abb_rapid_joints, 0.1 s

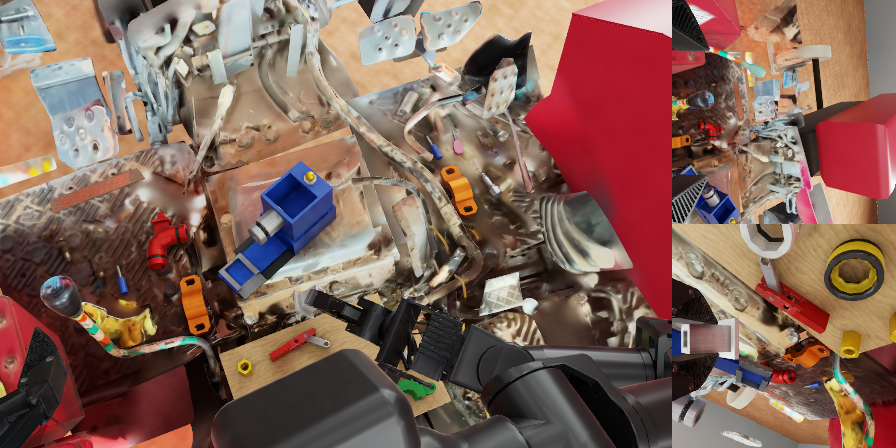R joints 12 -65 38 -147 73 23 39, 342 -102 159, 70 42 -58, 32 55 77, 26. L joints -69 169 -2 -136 170 50 -2, 268 232 610, 82 -11 -56, -15 -99 -2, 103. Camera 7 4 1167, 41 -16 -90, -38 -93 0
T_ROB_R: MoveAbsJ [11.7,-64.9,37.7,-147.3,73.3,22.5,38.8], vmax, fine, tool0;
T_ROB_R: g_MoveTo 25.9;
T_ROB_L: MoveAbsJ [-68.8,168.6,-1.8,-136.2,170.2,50.2,-2.2], vmax, fine, tool0;
T_ROB_L: g_MoveTo 103.0;

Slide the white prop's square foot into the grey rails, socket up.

T_ROB_R: MoveAbsJ [6.0,-64.2,39.0,-146.4,77.4,15.3,43.5], vmax, fine, tool0;
T_ROB_R: g_MoveTo 0.0;
